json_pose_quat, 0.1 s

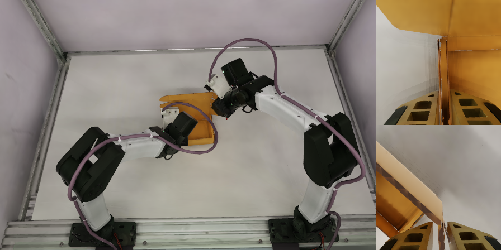R 384 -70 121, 35 35 -87, 73 -68 2, 12. L 335 94 32, 63 5 -78, 8 -100 0, 6. Camera -141 21 943, 49 2 -87, -1 -100 -3
{"right": {"position": [0.384, -0.070, 0.121], "rotation": [0.094, -0.886, -0.386, -0.238], "gripper": 0.012}, "left": {"position": [0.335, 0.094, 0.032], "rotation": [0.013, -0.942, -0.036, -0.334], "gripper": 0.006}}

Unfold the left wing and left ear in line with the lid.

{"right": {"position": [0.380, -0.066, 0.130], "rotation": [0.108, -0.881, -0.391, -0.243], "gripper": 0.010}, "left": {"rotation": [0.013, -0.942, -0.037, -0.334], "gripper": 0.003}}
